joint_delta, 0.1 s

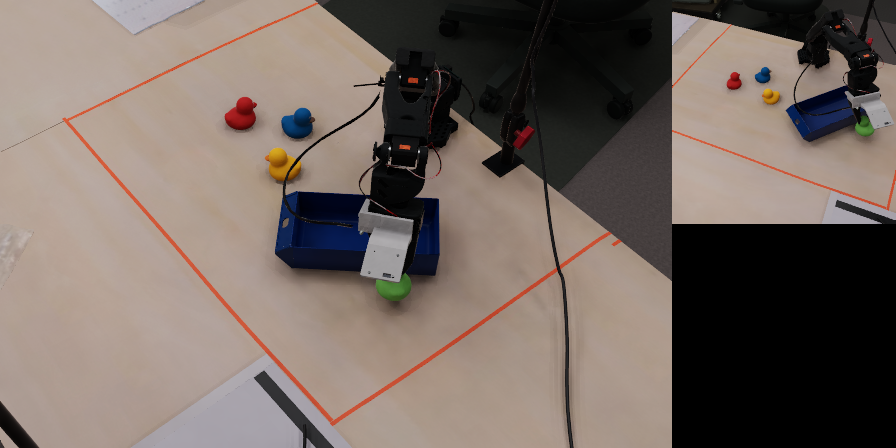R joints -40 34 -33 69 86, 231 198 57, 27 22 -94, 54 -84 -4, 17. Camera 748 644 933, -44 -48 -76, -74 68 0

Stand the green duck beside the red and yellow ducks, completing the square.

R507506483510492484
